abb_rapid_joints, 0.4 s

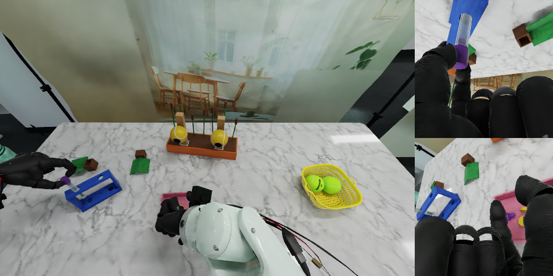R joints -93 -86 55 -111 128 -36 -64, 378 62 139, 82 -10 -56, 20 -87 44, 30, tips 2 -123 199, 0 -163 190, -10 -130 105, 7 -131 92, 23 -123 99. L joints 27 -4 10 -87 13 -20 15, 421 400 156, -1 -49 -87, 100 1 -1, 13, tips -16 133 203, -26 159 188, -21 130 100, -12 126 85, 11 123 92. Camera 170 -11 611, 68 0 -74, 0 -100 0
T_ROB_R: MoveAbsJ [-93.2,-85.8,54.7,-111.1,128.0,-36.0,-64.0], vmax, fine, tool0;
T_ROB_R: g_MoveTo 29.6;
T_ROB_R: Set_thumb [2.2,-122.9,199.2];
T_ROB_R: Set_index [0.3,-163.0,190.4];
T_ROB_R: Set_middle [-9.5,-130.2,105.4];
T_ROB_R: Set_ring [6.8,-130.9,92.2];
T_ROB_R: Set_little [23.3,-123.1,99.0];
T_ROB_L: MoveAbsJ [27.3,-3.5,9.8,-87.3,12.8,-20.1,14.9], vmax, fine, tool0;
T_ROB_L: g_MoveTo 13.3;
T_ROB_L: Set_thumb [-16.0,133.3,203.2];
T_ROB_L: Set_index [-25.7,159.3,187.7];
T_ROB_L: Set_middle [-20.7,129.6,100.0];
T_ROB_L: Set_ring [-11.7,125.6,85.5];
T_ROB_L: Set_little [10.8,122.6,92.0];

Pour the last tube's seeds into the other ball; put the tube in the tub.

T_ROB_R: MoveAbsJ [-97.7,-82.5,53.4,-114.3,127.5,-28.7,-56.8], vmax, fine, tool0;
T_ROB_R: g_MoveTo 33.0;
T_ROB_R: Set_thumb [2.3,-123.0,199.2];
T_ROB_R: Set_index [0.4,-162.9,190.3];
T_ROB_L: MoveAbsJ [23.3,1.9,5.8,-93.2,10.7,-21.5,7.5], vmax, fine, tool0;
T_ROB_L: g_MoveTo 0.0;
T_ROB_L: Set_little [10.8,122.7,91.9];
